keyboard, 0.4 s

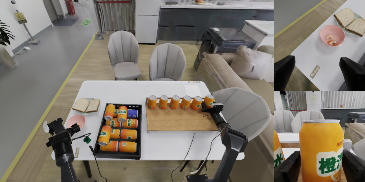R 574 795 661, -5 4 100, 100 0 5, 65. L -385 666 328, -43 75 51, 77 1 64, 83. Camera 895, 1 71 70, 100 -1 0

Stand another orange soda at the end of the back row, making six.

R> x41
